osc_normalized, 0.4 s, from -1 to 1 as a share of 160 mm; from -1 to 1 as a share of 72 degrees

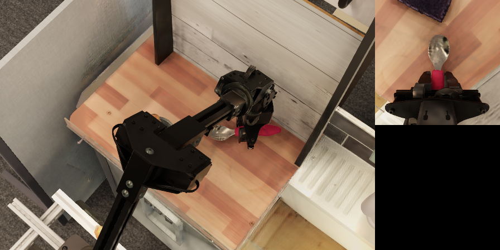R 388 36 35, -3 -1 -100, 66 75 -2, 20. Camera 36 -158 887, 31 29 -91, 69 -72 0

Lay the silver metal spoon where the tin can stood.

[0.048, -0.138, -0.106, -0.002, 0.000, -0.020, 0.50]
